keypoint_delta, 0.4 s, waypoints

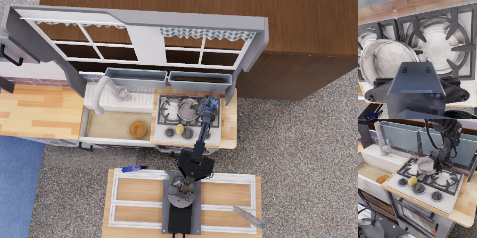R 87 978 252, -20 98 4, 96 20 -20, 7. Camera 1045, 0 98 22, 100 0 0

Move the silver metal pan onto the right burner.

R575509496507502497495500502
